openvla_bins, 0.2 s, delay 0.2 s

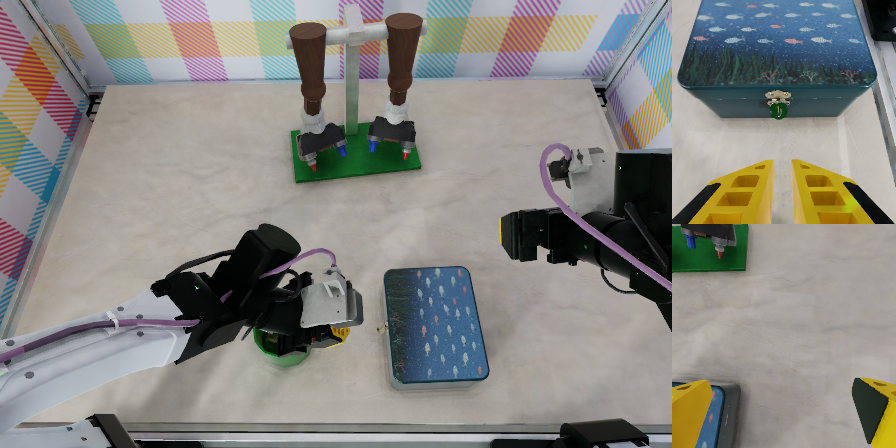R 284 -3 578, -8 -19 98, 99 -12 6, 93. L 8 146 625, 76 31 57, 3 86 -50, 11. Camera 701, -2 -49 -87

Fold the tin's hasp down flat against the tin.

128 128 128 128 128 128 255 128 128 128 128 128 128 26
